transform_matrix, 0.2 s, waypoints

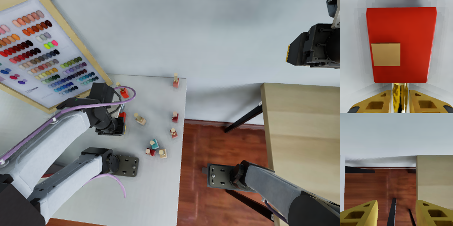R 281 -274 311, 48 1 -88, 1 -100 -1, 34. L 132 232 15, 0 1 -100, 5 -100 -1, 13. Camera 29 -21 606, 31 9 -95, 10 -99 -6
right matrix: 0.876 0.015 0.481 0.281 0.009 -1.000 0.014 -0.274 0.482 -0.008 -0.876 0.311; gripper: 0.034
left matrix: 0.999 0.052 -0.003 0.132 0.052 -0.999 0.010 0.232 -0.003 -0.010 -1.000 0.015; gripper: 0.013

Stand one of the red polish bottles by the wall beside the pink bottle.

right matrix: 0.876 0.016 0.483 0.281 0.011 -1.000 0.014 -0.274 0.483 -0.007 -0.876 0.311
left matrix: 0.976 -0.217 0.010 0.146 -0.217 -0.976 0.000 0.237 0.010 -0.002 -1.000 0.019; gripper: 0.000
